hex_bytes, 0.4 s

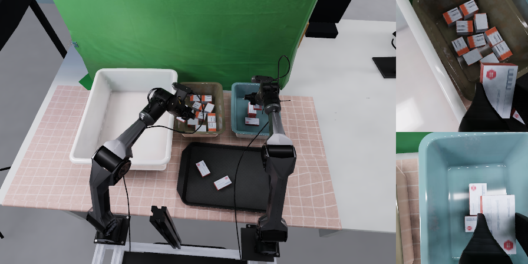R 283 883 681, 7 90 44, 99 -1 -12, 36. L -52 827 578, 24 90 38, 86 -2 -51, 36. Camera 1029, 1 86 51, 100 -1 0

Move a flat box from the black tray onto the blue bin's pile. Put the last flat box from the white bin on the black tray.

7EF7EC82080380B800CD4708CF49DA68B707BDECBC
